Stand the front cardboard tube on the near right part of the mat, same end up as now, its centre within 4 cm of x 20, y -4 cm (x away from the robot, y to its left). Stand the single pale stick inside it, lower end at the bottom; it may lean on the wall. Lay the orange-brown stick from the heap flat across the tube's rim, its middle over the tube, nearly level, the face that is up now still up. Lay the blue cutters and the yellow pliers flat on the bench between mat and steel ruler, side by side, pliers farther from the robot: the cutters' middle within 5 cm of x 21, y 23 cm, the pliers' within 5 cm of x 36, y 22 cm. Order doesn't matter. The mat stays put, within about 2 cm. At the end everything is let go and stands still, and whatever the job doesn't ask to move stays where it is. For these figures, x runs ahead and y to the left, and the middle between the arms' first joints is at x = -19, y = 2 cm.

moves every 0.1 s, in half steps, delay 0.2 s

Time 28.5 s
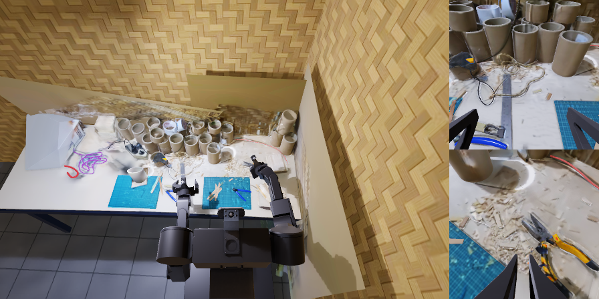C556 R542842442460571558582498557007e586805339 L445822410496536593600501504099e438819289

R491516515494494499500
R490516511494494499500
R493516512496496498500
R489512512496496498500
R488512508
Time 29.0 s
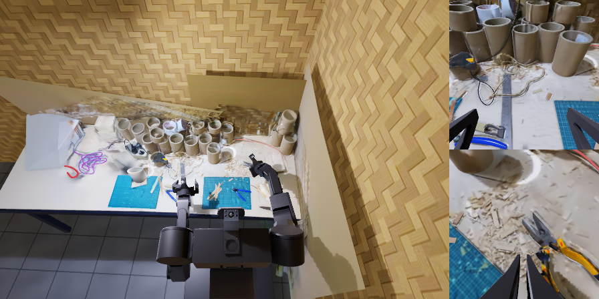C556 R542846445459573554579499561007e586802346 L445822410496536593600501504099e438819289

R487510506
R483510504
R482510502
R481504503
R479498504
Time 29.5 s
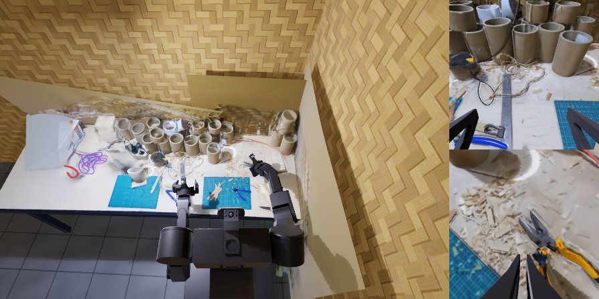C556 R543849446460575552579500561007e585800348 L445822410496536593600501504099e438819289

R479496504
R481498503
R486496504
R494500502
hold
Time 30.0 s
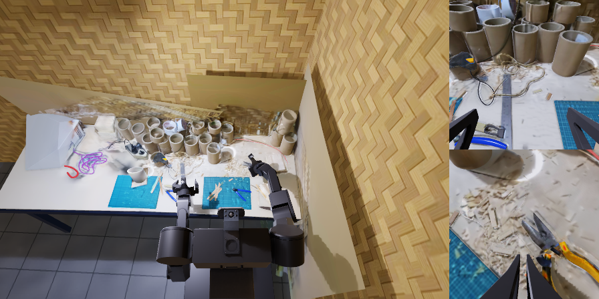C556 R540848446459575552578500562007e585800348 L445822410496536593600501504099e438819289

hold
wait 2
R498502504500498500500
R497504507
R492510514
R489516516500498500500
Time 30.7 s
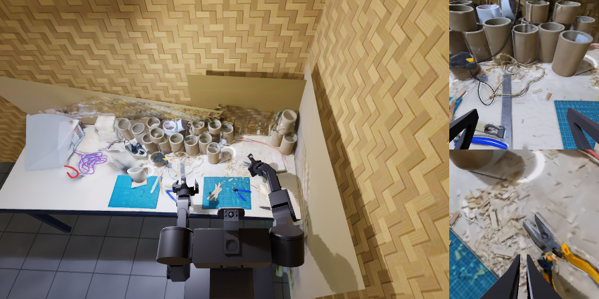C556 R540849447458575552578500563007e584799350 L445822410496536593600501504099e438819289

R486524516
R491530513
R497524507
R500524500
R502520499
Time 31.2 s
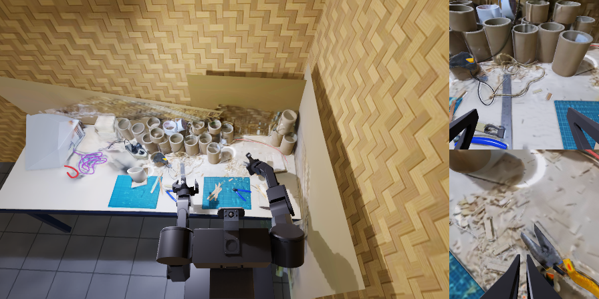C556 R538853451458574552577500564007e581796355 L445822410496536593600501504099e438819289

R501520497
R500512500
R500510500
R498512501
R500514500
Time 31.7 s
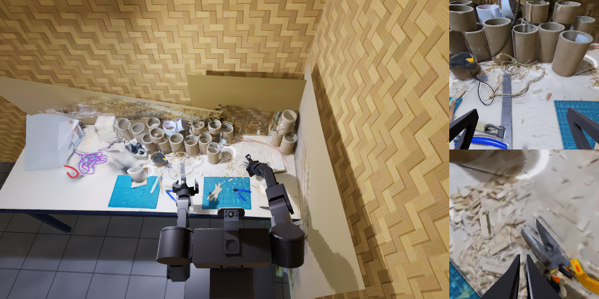C556 R538857451457575551577500564007e580794357 L445822410496536593600501504099e438819289

R499512498
R502510499
R501504502
hold
hold
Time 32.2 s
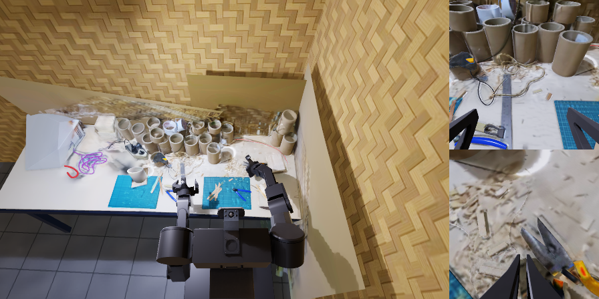C556 R537859451457574551577500564007e579794358 L445822410496536593600501504099e438819289

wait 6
R500502500
R500502504500508500500
R503502508500512500500
R499498510501518502500
R500498512499522503500
R499500510500528504500
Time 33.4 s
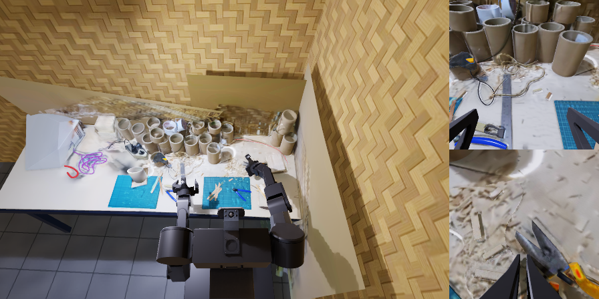C556 R538859453463575555582498558007e577794358 L445822410496536593600501504099e438819289

R501498513500532504500
R499498510502528506500
R499496510502526506500
R502498506500522504500
R499496506500518504500
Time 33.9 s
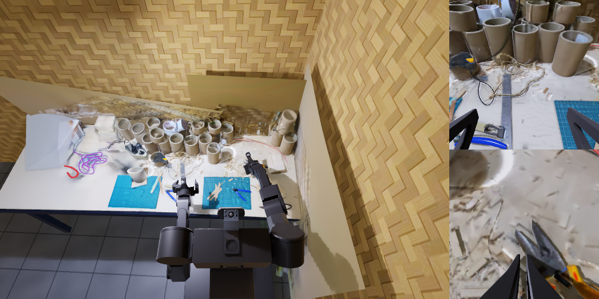C556 R539859457478575562593497537007e572797357 L445822410496536593600501504099e438819289

R500492504502512506500
R499488503502506506500
R504480502502504503500
R503472505
R506462506
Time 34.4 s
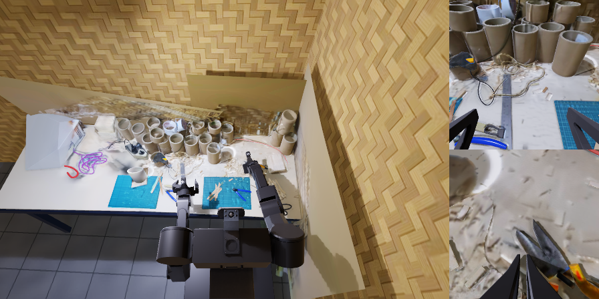C556 R539859457482576562596498529007e570798356 L445822410496536593600501504099e438819289

R511456502502500503500
R524456497501496502512
R537456495500492500512
R567462490496488498530
R585466488494486494524
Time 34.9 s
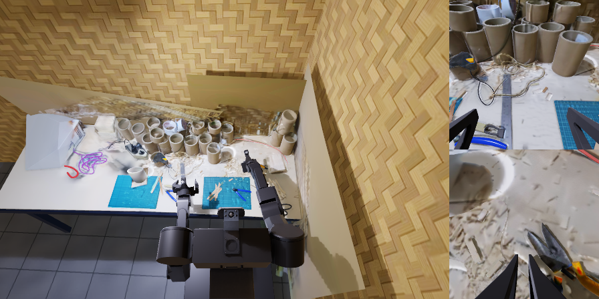C556 R536852455478578559594500535018e572799354 L445822410496536593600501504099e438819289

R590474485493484493540
R577478484494484494530
R566480491497488495518
R556480495498490497523
R548480498498492497521
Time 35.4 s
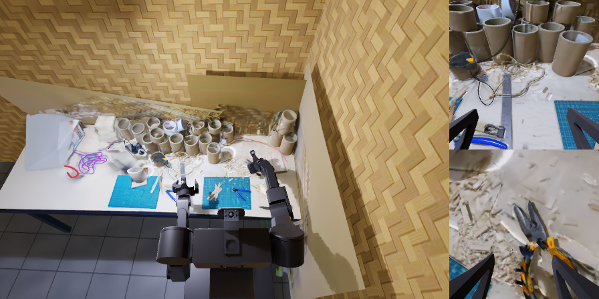C556 R549850449473584547587500550069e582798352 L445822410496536593600501504099e438819289

R546480502500494496512
R543484501501494497500
R536490501
R539492501501500497510
R537494498498498497510
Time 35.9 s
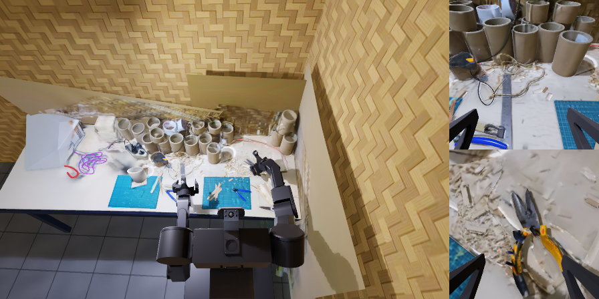C556 R553849447471586542582500557089e587796352 L445822410496536593600501504099e438819289

R539492499498496497507
R538490504
R535492506
R528494503
R527496502
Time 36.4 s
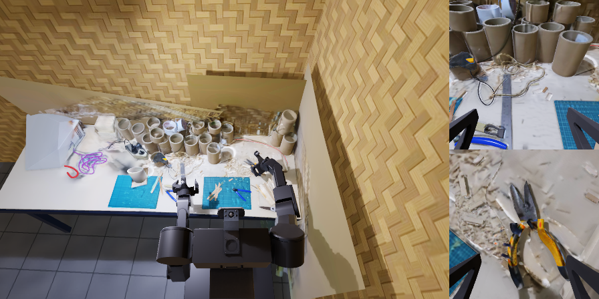C556 R555849446470587540581501559098e588795353 L445822410496536593600501504099e438819289

R527494502
R527494502
R527494502
R527494502
R523494502
R508494502
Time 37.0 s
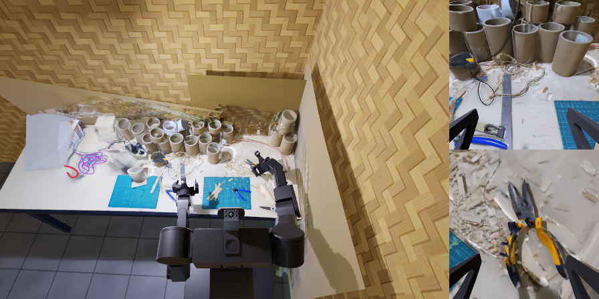C556 R557849446471587540581500559098e589794353 L445822410496536593600501504099e438819289

R498496501
R498498501
R497496502
R498496501
hold
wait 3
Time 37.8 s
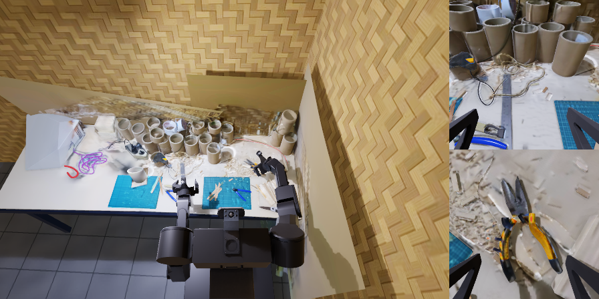C556 R558849446471587540581500558098e590794352 L445822410496536593600501504099e438819291

hold
L513502506500504500500e502500506
L549506521500516500500e503502524
L600516541497532499500e505502549
L655520560497548499500e508502580
L697518564498562501500e513498603
L734524550497574502500e520492617
L748528529497582507500e523484630
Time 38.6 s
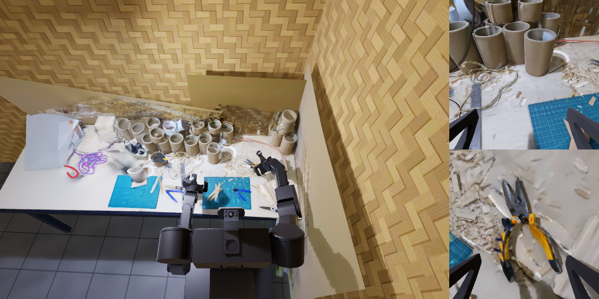C556 R558849446471587540581500559098e590794352 L472824419525537589596504472099e439819303

L747532501496588512500e524472639
L729540475494590520500e526458642
L697550453494590528500e529446643
L654560440493586533500e530434637
L601570436490580537500e529424628
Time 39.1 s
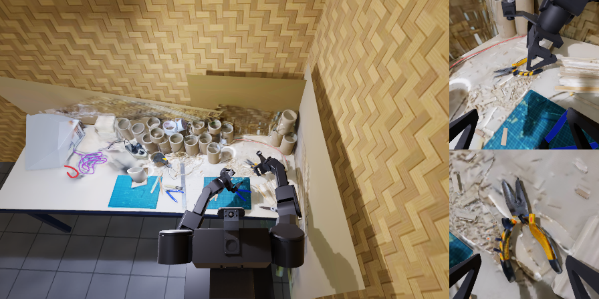C556 R558849446471587540581500559098e590794352 L530830416576545547546513412099e444811334

L551574442489572542500e529418617
L505570456488562545500e528416603
L474558474490550544500e528418589
L455546488491540541500e525424572
L447532498492530536500e521434555
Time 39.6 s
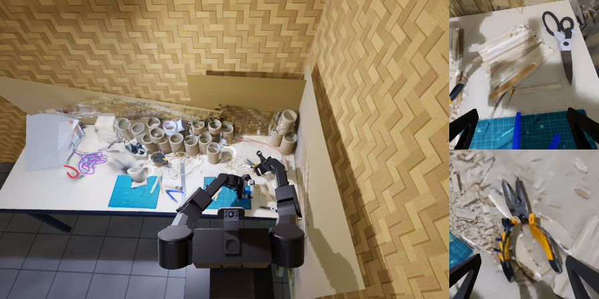C556 R558849446471587540581500559098e590794352 L542845401568573494481510402099e450794360

L454522506494518528500e519450540
L473510506495510515500e512468523
L489504502497504507500e509486511
hold
L504500500
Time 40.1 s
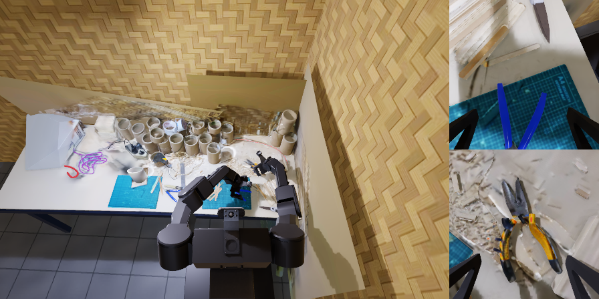C556 R558849446471587540581500559098e590794352 L532849401552583480465500406099e453783370

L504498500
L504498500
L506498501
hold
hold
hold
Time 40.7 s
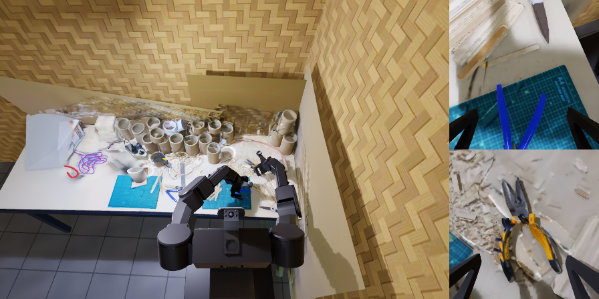C556 R558849446471587540581500559099e590794353 L533849401551584480464500407099e454782370

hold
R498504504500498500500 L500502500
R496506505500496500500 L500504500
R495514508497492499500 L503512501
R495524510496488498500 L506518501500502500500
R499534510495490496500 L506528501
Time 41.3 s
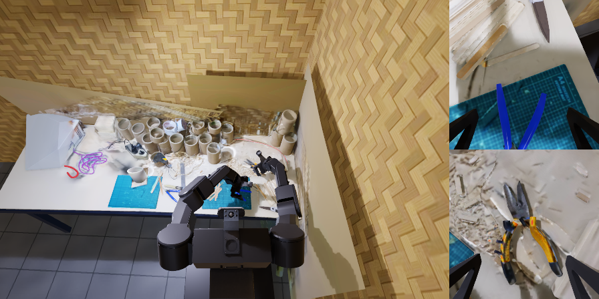C556 R557848447468586541579500561099e590792354 L533850401552583480465499406099e455782371

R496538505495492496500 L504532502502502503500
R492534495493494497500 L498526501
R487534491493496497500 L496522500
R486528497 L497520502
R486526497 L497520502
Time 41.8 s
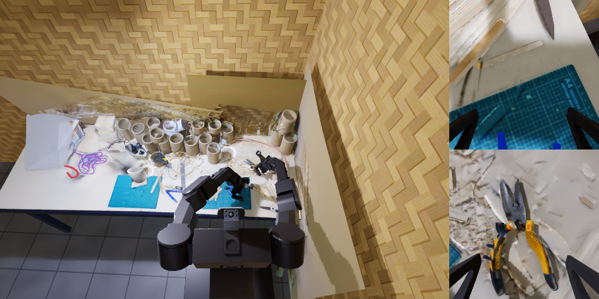C556 R558853450467586539575499566099e589787360 L534855401551583479463500407099e459780372

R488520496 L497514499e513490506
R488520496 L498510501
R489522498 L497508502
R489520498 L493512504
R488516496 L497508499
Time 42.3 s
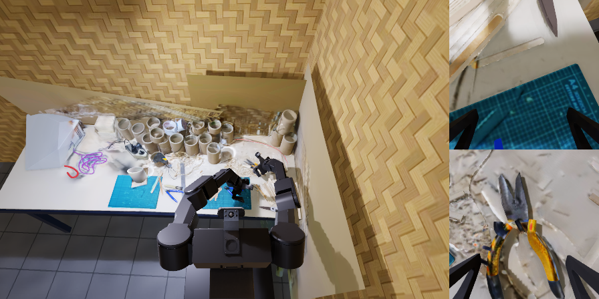C556 R558857450467586538575499566099e588786362 L534858401551584480464499407099e461779372

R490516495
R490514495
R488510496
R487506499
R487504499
